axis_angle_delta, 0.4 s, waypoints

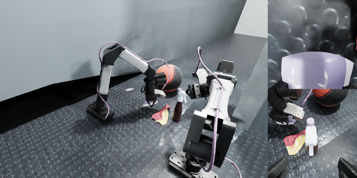R 215 -179 278, 47 64 -61, 81 -58 1, 63. L 245 82 56, 5 -8 -100, -73 -69 2, 42. Camera -457 -352 691, 65 54 -54, 64 -77 0

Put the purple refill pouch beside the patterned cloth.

right position: 0.0 0.0 0.1; rotation: -0.66 -0.01 0.75 0.2; gripper: 6.3
left position: -0.6 0.4 -3.9; rotation: 0.62 0.28 0.73 2.3; gripper: 3.6
